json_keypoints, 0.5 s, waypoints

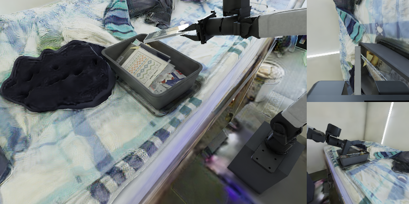R 453 -18 250, 92 5 -40, -40 0 -92, 8. Camera 63 497 612, 47 -45 -76, -69 -73 0
{"arm": {"points": [343.0, -23.3, 297.6, 458.5, -17.7, 262.7, 447.2, -17.8, 236.8]}}

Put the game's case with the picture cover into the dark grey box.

{"arm": {"points": [369.8, 82.5, 300.3, 480.5, 68.1, 254.8, 470.1, 69.4, 234.8]}}
